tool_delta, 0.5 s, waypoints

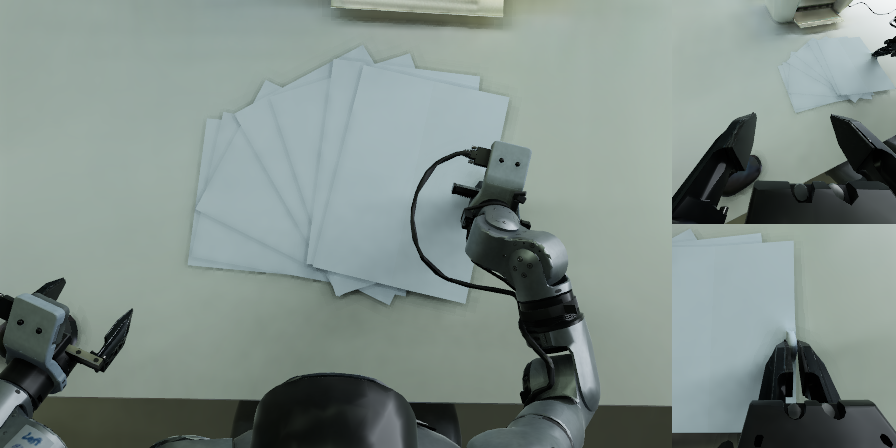R 205 960 226, 13 82 55, 97 0 -24, 9. L -267 801 61, 34 58 74, 92 -4 -39, 80. Camera 992, 0 98 18, 100 0 0

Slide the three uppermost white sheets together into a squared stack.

R534472497507500489491
